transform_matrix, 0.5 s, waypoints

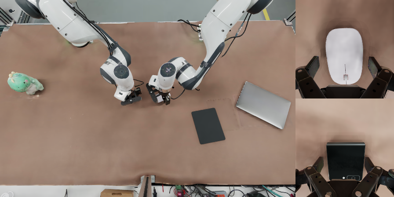R 491 -105 10, -1 0 -100, 30 -95 0, 84. L 486 108 16, 0 0 -100, -91 -41 0, 85. Camera 826 27 938, -33 -2 -94, 0 100 -2
right matrix: 0.954 0.300 -0.005 0.491 0.300 -0.954 0.001 -0.105 -0.005 -0.002 -1.000 0.010; gripper: 0.084
left matrix: 0.412 -0.911 -0.004 0.486 -0.911 -0.412 0.003 0.108 -0.004 0.003 -1.000 0.016; gripper: 0.085

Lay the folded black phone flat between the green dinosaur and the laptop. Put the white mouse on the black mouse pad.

right matrix: 0.957 0.291 -0.009 0.490 0.291 -0.957 0.004 -0.107 -0.007 -0.006 -1.000 0.008
left matrix: 0.438 -0.899 -0.001 0.484 -0.899 -0.438 0.007 0.107 -0.007 -0.002 -1.000 0.012
